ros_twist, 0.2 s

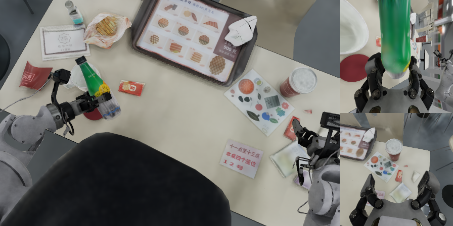R 461 -349 205, 80 20 -57, 25 -97 1, 120. L 278 260 121, 75 -46 -48, 14 -60 79, 67. Camera 186 -19 1031, 15 7 -99, 43 -90 0

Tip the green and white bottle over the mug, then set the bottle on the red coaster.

right_twist: {linear: {x: 0.000, y: 0.000, z: 0.000}, angular: {x: 0.00, y: 0.00, z: 0.00}}
right_gripper: {position: 0.120}
left_twist: {linear: {x: -0.011, y: 0.031, z: 0.016}, angular: {x: 0.79, y: -0.65, z: -0.28}}
left_gripper: {position: 0.027}
